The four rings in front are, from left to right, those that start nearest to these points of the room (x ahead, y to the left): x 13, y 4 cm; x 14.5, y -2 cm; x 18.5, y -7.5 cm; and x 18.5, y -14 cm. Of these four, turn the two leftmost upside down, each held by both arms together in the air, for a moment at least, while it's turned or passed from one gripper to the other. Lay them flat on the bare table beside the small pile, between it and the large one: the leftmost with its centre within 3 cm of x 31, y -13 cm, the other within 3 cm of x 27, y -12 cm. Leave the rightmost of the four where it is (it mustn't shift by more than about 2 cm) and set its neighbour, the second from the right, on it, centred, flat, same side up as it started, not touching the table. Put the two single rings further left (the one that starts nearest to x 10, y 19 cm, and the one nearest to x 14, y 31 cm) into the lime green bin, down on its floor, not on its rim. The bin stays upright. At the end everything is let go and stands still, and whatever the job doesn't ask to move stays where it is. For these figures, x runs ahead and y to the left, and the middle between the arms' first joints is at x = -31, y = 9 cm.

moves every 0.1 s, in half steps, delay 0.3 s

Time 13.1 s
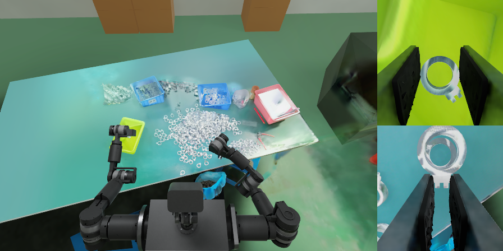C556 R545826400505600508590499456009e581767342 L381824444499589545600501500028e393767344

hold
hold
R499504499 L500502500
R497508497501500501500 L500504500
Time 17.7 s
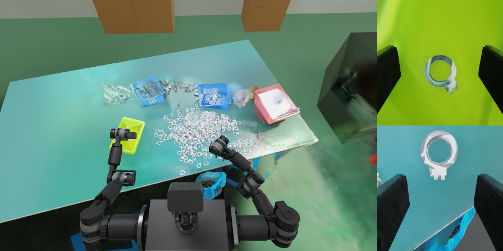C556 R545826399505599510590500456046e582769341 L381827443499589545600501500059e392770342

hold
L501488499e501498501
L508454494e504494504
L516418485e507492507
L518398476e510490506
L519398466e512490508
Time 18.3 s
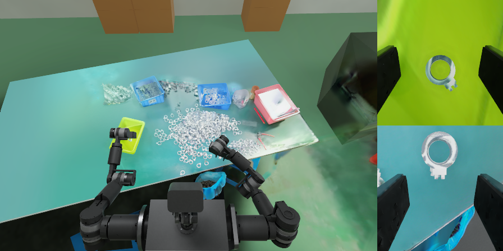C556 R545826399505599510590500456046e582769341 L381826443499589545600501500059e392770343

L516418464e510492506
L510448477e507494504
L504480490e503496503
L500496497
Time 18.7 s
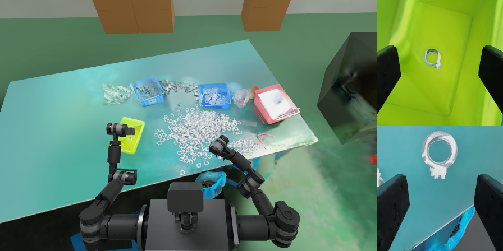C556 R545826399505599510590500456046e582769341 L384804437499589545600501500059e394768344

hold
hold
hold
L504500504501502501500e500500500
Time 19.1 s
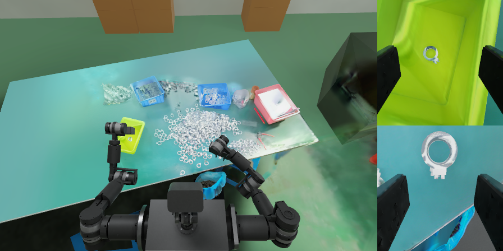C556 R545826399505599510590500456046e582769341 L385799435499589546600501500059e395767344

L515498516506506502500e499504499
L534496528510512506500e497508497
L555496538516518509500e497514495
L579500544520526510500e497518492
L607504539520532510500e497522489
L636510530522536509500e498522487
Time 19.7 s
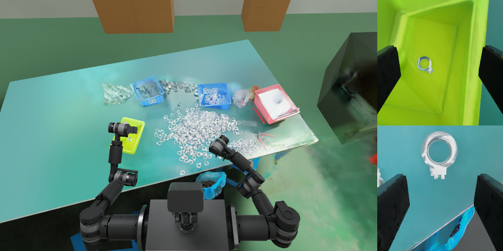C556 R545826399505599510590500456046e582769341 L391798439500586551600504493059e395768344

L661520515523542504500e498528485
L688532490520548499500e500528482
L703544461517550496500e502528480
L710550433512552492500e503528481
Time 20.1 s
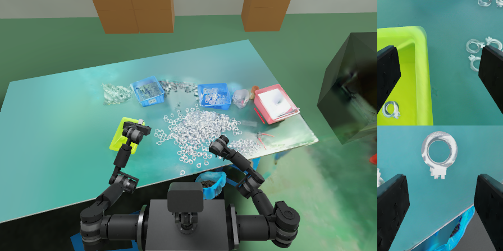C556 R545826399505599510590500456046e582769341 L412798447506578563596513474059e394772342

L708554404508552488500e504528480
L700556378503550484500e506528478
L682556359499546483500e506526478
L654548354496540483500e504522480
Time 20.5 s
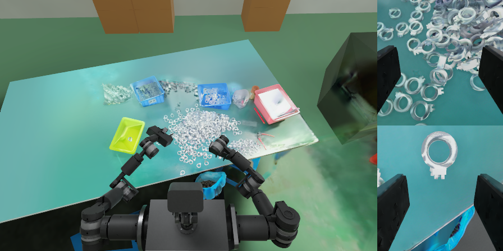C556 R545826399505599510590500456046e582769341 L456806440533568565580516442059e394778338

L626540358493536483500e506520481
L598532375492530488500e506516484
L568520403492520491500e505512488
L536510444495510493500e501508493
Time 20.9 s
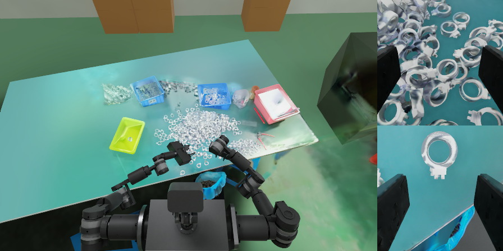C556 R545826399505599510590500456046e582769341 L500819407564561546554507416059e395784333

L513504479e500502497
hold
hold
hold
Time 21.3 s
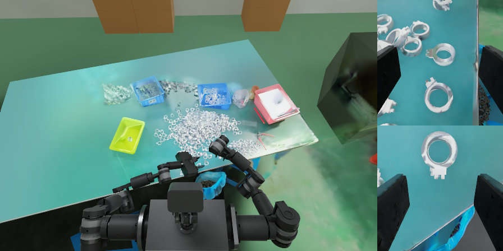C556 R545826399505599510590500456046e582769341 L512822390573558535543500409059e396787331

hold
L497508500500500500486
L494516500500500500485
L496516499500500500495
L496514499e518526468
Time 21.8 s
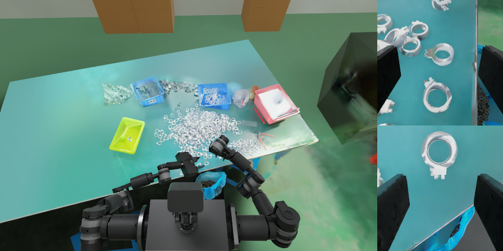C556 R545826399505599510590500456046e582769341 L512822390574558534543500409059e396787331

L497508500e525530463
L499510499
L500510497
L499510499e514516478
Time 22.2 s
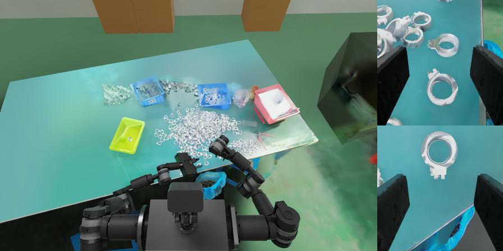C556 R545826399505599510590500456046e582769341 L511826390573558535543500410045e397790327

L499510499e518518473
L500508497
L499508499
L499508499
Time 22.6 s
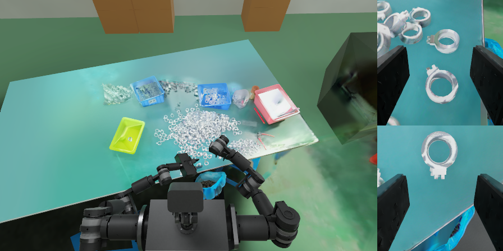C556 R545826399505599510590500456046e582769341 L510827390574558535543500410045e399793323

L499506499e510508485
L500506500e515510484
L501506499
L500504500
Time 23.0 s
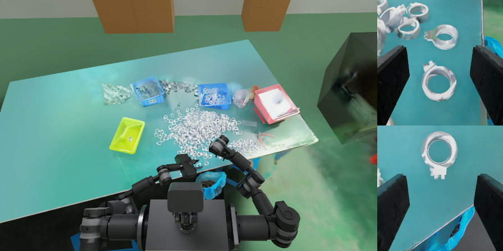C556 R545826399505599510590500456046e582769341 L510829389574558535543500410045e401794321

L500504500
L500504500
L500506500
L500504500
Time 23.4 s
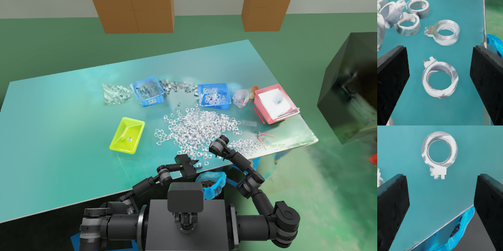C556 R545826399505599510590500456046e582769341 L510830389574558535543500410045e402795319

L500504500
L500506500
L500504500e508504491
L500504500e508504491
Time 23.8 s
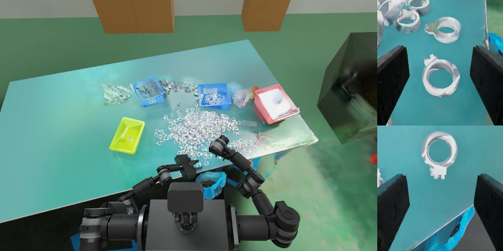C556 R545826399505599510590500456046e582769341 L510831390574558535543500410045e402795319

hold
hold
hold
hold
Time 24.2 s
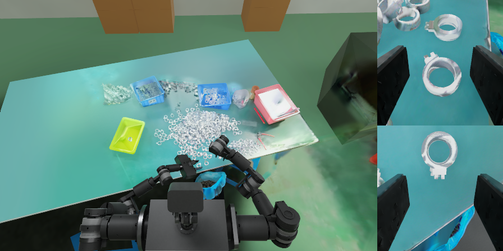C556 R545826399505599510590500456046e582769341 L510832390574558535543500410045e403796318

hold
L500502500500500500476
L500502500500500500476
L500500500500500500493
L500500500500500500494
L500500500500500500494
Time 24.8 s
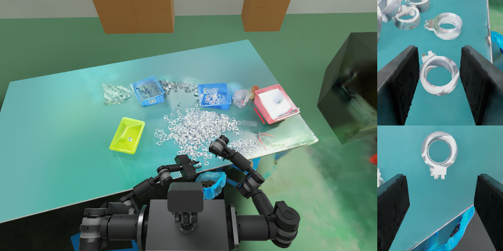C556 R545826399505599510590500456046e582769341 L510832390573558535543500410029e403796318

L500500500500500500494
L500488500500500500504
L500476500
L500472500
L500472500
L500482500
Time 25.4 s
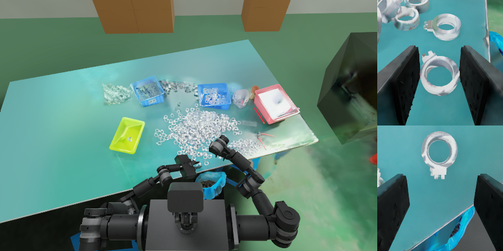C556 R545826399505599510590500456046e582769341 L510831389573558534543500410028e403796318

L500494500
hold
hold
hold
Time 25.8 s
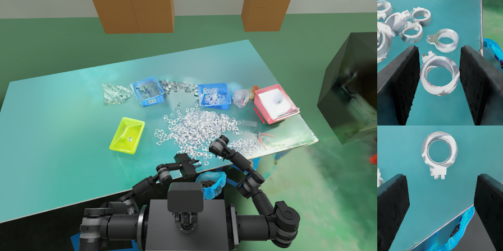C556 R545826399505599510590500456046e582769341 L510827389573558535543500410028e403795318

L507490498498500493500e500502497
L528462493489494474500e505508486
L545422492479486449500e511516470
L543386503470478428500e513522455
L520362523462470413500e517522445
L477350549458462406500e519522437
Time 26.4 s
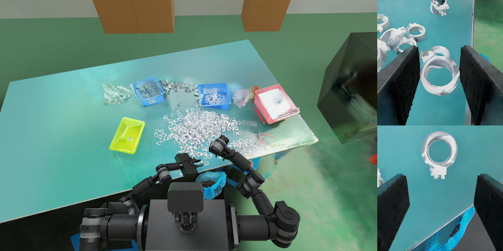C556 R545826399505599510590500456046e582769341 L514820389580549534545488411028e404796316

L426362574458456406500e520520435
L385388587459452407500e519516434
L358428588461452417500e518512438
L353462572466456433500e515508447
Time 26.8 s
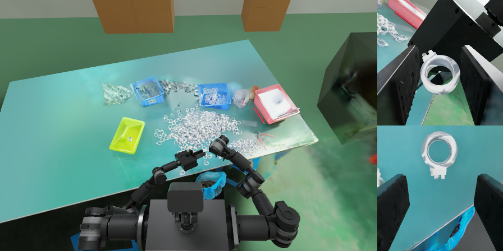C556 R545826399505599510590500456046e582769341 L513790396587502549539436433028e407801304

L374488551474464450500e513504458
L422502527486478471500e507502474
L474504509494492489500e502500491
hold
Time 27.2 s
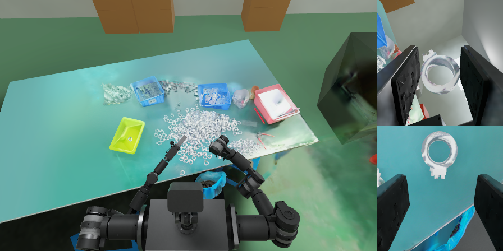C556 R545826399505599510590500456046e582769341 L487776412561477575512408462028e411803293

hold
hold
hold
hold
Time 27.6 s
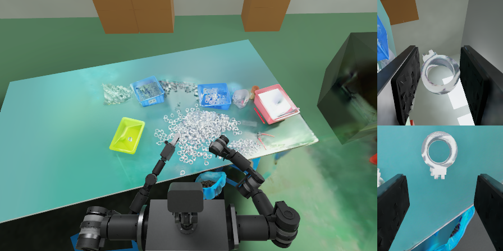C556 R545826399505599510590500456046e582769341 L477776416550475583503405469028e412804290

R489500503500500506500e500500500
R457500510502504518500e501504499
R419494516508508534500e501508496
R387480522510512549500e501512493
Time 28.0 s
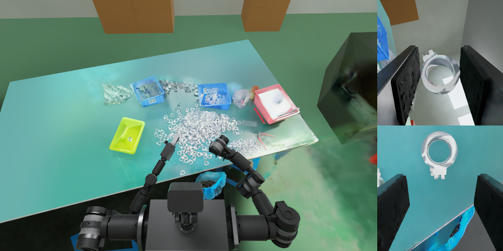C556 R545826399504599510590501456046e583769341 L477776416550475583504405469028e412804290

R364462526508516560500e501514493
R354438528507520568500e500514492
R357410531504522573500e501516490
R370388532503522575500e501516490
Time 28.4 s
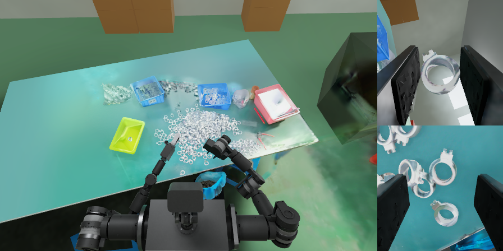C556 R525822403476596517581530450046e583770340 L477776416550475583504405469028e412804290

R394374532500524572500e502516489
R421374529497522567500e501514490
R449386527496518555500e500512492
R470412522495512541500e500508494
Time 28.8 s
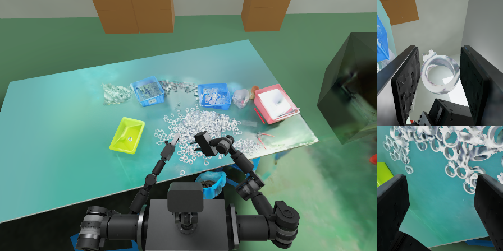C556 R496801411433569528544567440046e584774338 L477776416550475583504405469028e412804290

R484448512497508524500e500504497
R496482504499504510500e500504497
hold
hold
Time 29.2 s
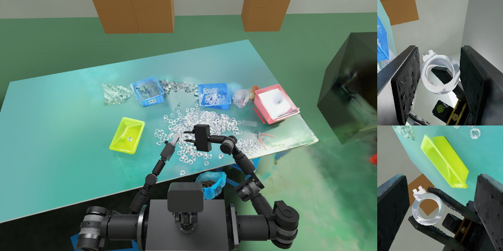C556 R486779415416541535509575434046e584776336 L477776416550475583504405469028e412804290

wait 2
R496500502499500499494
R490498502499500499494
R493498502
R494498500
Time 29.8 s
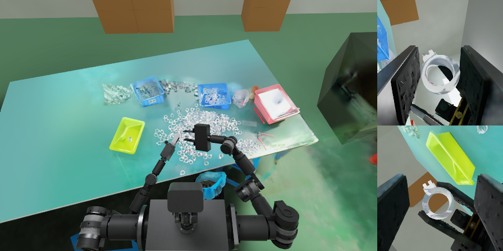C556 R485778416415539536506575434045e584776336 L477776416550475583504405469028e412804290

R493500502e509490508
R492500500e512488511
R494498500
R499498501
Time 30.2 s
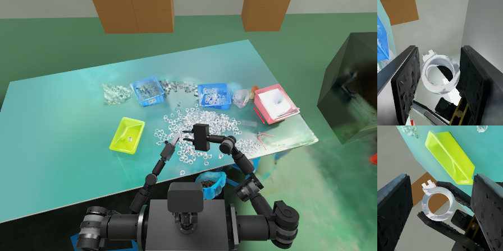C556 R483778415415539535506574433041e583776336 L477776416550475583504405469028e412804290

R496500499
R494500500
R494500500
hold
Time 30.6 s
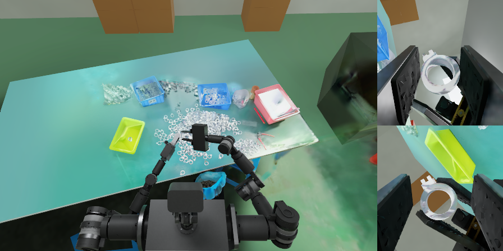C556 R482777415415539535506574433041e584774338 L477776416550475583504405469028e412804290

R497498500e510492506
R496498499e510490506
R494498498
R497500500
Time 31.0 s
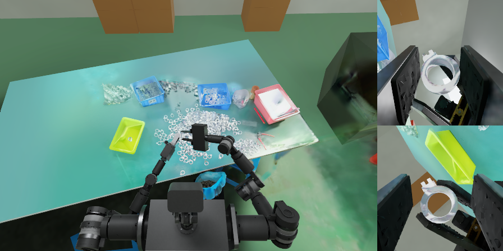C556 R482778416415539536506574433041e584774338 L477776416550475583504405469028e412804290

R497500500
R497500500
R494500500
R496500499
R497500500
hold
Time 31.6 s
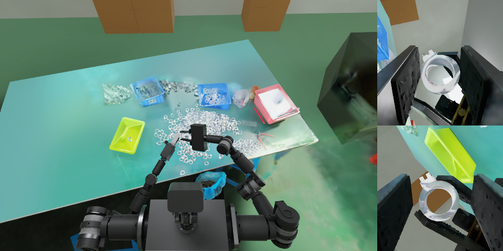C556 R480778415415539535506574433041e584773338 L477776416550475583504405469028e412804290

Re507494504
Re507494504
hold
hold
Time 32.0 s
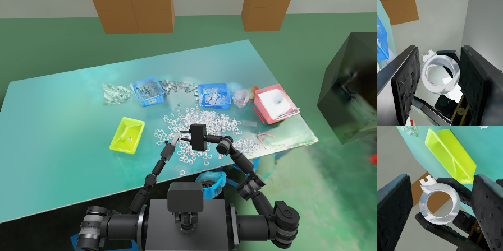C556 R480778416415539536506574433041e584773339 L477776416550475583504405469028e412804290

hold
hold
R501500501
R503500503
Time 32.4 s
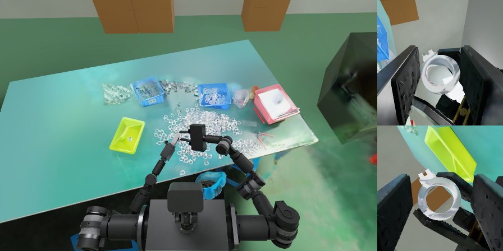C556 R479777415415539535506574433041e584772339 L477776416550475583504405469028e412804290

R504500504
R504502504
hold
hold
hold
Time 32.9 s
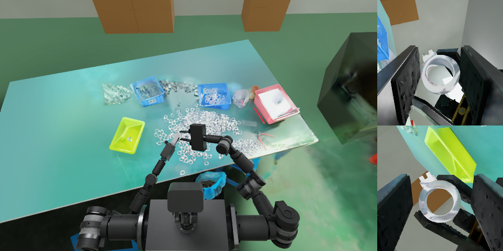C556 R479778415415539535506574433041e585772339 L477776416550475583504405469028e412804290

hold
R500500500500500500481
R500500500500500500481
R500500500500500500494
R500500500500500500495
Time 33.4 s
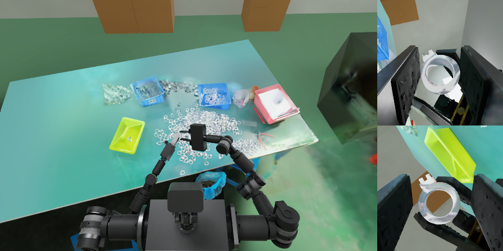C556 R480778416415539535506574433041e585772339 L477776416550475583504405469028e412804290

R500500500500500500495
R500500500500500500505
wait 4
L500500500501500501534
L500500500500500500534
L500500500500502500513
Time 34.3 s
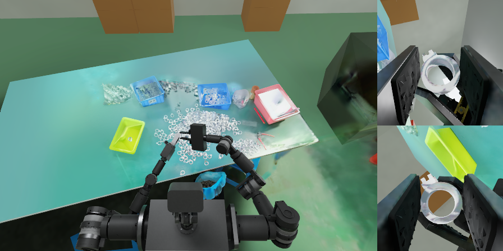C556 R480778416415539535506574433028e585772339 L477776416550475583503405469028e412804290

hold
hold
hold
L493500499
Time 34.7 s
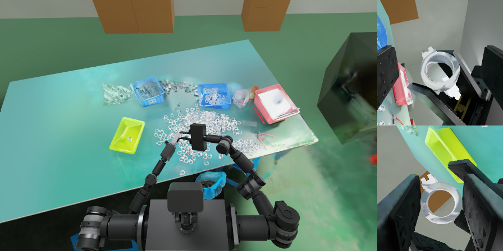C556 R480778416415539535506574433028e585772339 L477776416551475582503405469062e411804290

L486500498
L486500498
L486498498
L486498498
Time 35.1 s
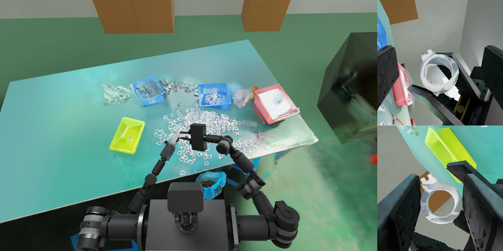C556 R480778416415539535506574433028e585772339 L477776416551474582503405468062e410804290

L490500499
L487494499
L480486498
L487490499
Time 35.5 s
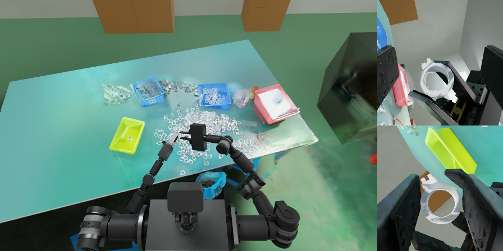C556 R480778416415539535506574433028e585772339 L473775415551474582503405468062e409804289

L489490498
L481486497
L489492498e486502501
Le480504504
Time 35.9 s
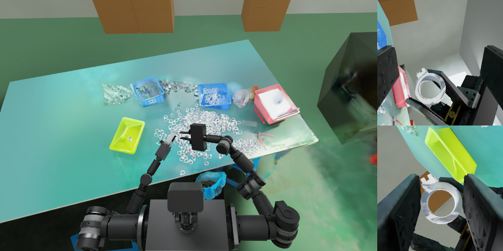C556 R480778416415539535506574433028e585772339 L470773415550474582503405468062e411804288

hold
hold
hold
R504508501503498497500e501498501
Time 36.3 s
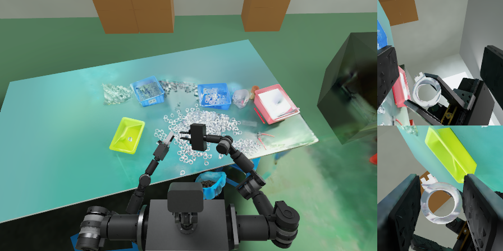C556 R480778416415539535506574433028e585772339 L467772415550475583503405469062e410804287

R517528507510496485500e506496502
R534554516522494469500e511494502
R552576522531492456500e517494505
R573590530537488447500e523494504
R590600534539482438500e526492504
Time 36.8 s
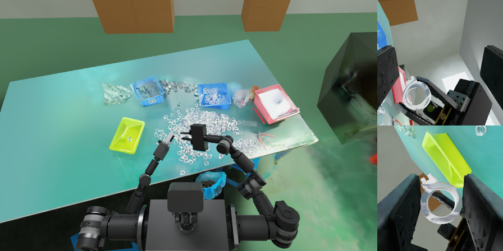C556 R482782417417543536514578438028e586772339 L467772415550474582503405469062e410804287

R607602536538478430500e526490504
R623596537538476427500e529490504
R633588538534474426500e530492503
R638578534530474425500e527492503
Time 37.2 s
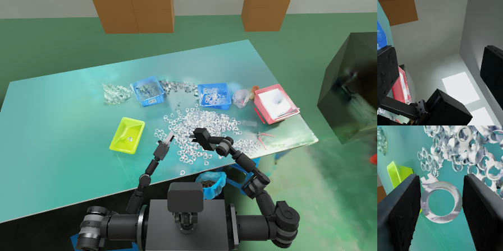C556 R499802423436564543554577466028e591770340 L467772415550475582503405469062e410804287

R632560529524474431500e526492501
R620546524518476438500e524494500
R600534520513480450500e518494500
R576522514508484461500e514496499
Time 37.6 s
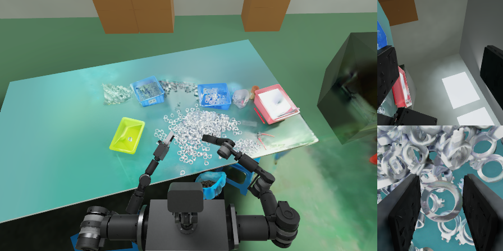C556 R527821431468579552592539498028e596768341 L468772415550474582503405469062e410804287

R544512507504492477500e507498501
R516502503501498493500e503500500
hold
hold
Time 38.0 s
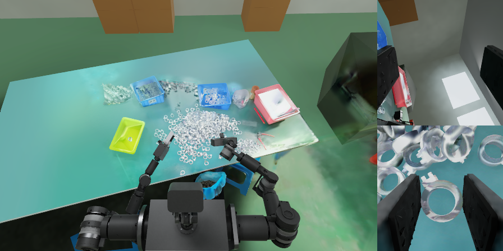C556 R547828435489582556599504514028e600767341 L468772415550474582503405469062e410804287

hold
hold
L508502500500502503500e507498501
L535508494500506508500e507498507
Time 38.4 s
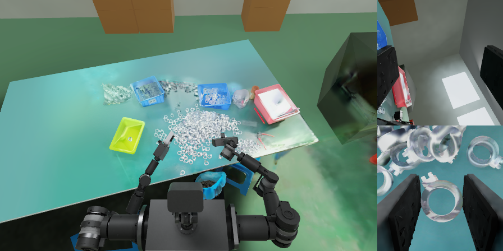C556 R549828435490582556599502514028e600767341 L468772415550474582503405469062e410804287

L570518485501514517500e505498515
L600528474503522527500e506496524
L620540465505528534500e507494531
L631552456507530541500e509492535
L634568445506532548500e511492539
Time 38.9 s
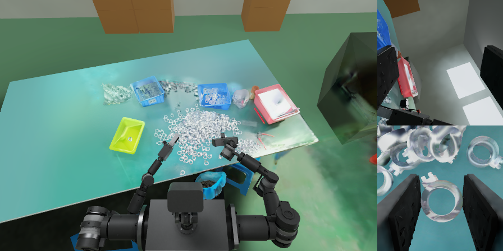C556 R549828435490582556599502514028e600767341 L478775412559479578510406468062e411804289

L625582440509532556500e511488542
L608592441513530560500e512486543
L588598447515528561500e514486542
L564600455518522564500e514484542
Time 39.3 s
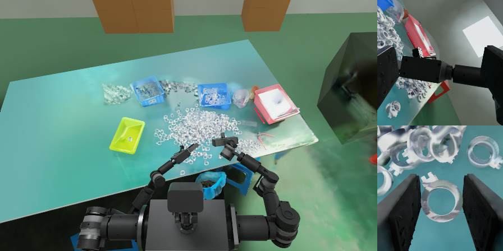C556 R549828435490582556599502514028e600767341 L507788402579500561532415459062e413802297

L538594469522518562500e512482540
L516584485526514561500e512482538
L500568497526508555500e512482535
L489554509527506551500e512482532
